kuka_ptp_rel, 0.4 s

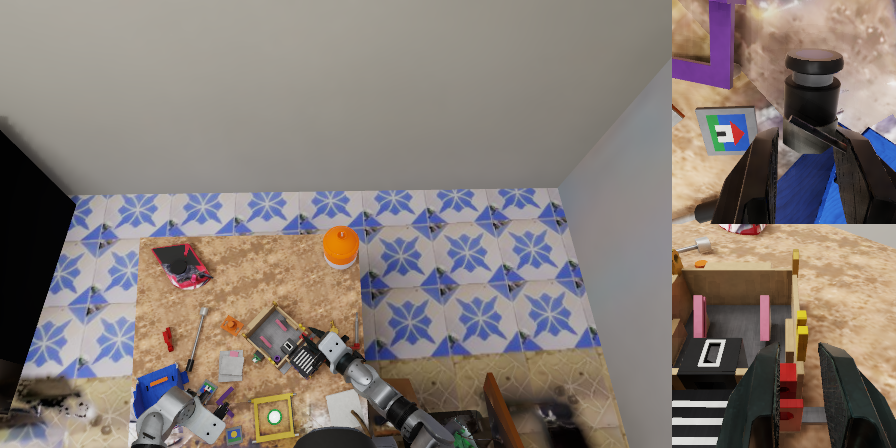R joints -31 -17 49 22 28 -5 3, 319 53 62, 66 71 -26, 73 -68 0, 17. L joints 6 71 -1 0 34 -34 -68, 159 300 37, 2 1 -100, -82 58 -1, 24. Camera 73 13 1146, 44 -3 -90, -3 -100 2

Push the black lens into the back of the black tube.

R: PTP_REL {A1 -2.12, A2 2.89, A3 0.02, A4 5.12, A5 -0.18, A6 -1.44, A7 0.61}
R: GRIP(17.7)
L: GRIP(0.0)
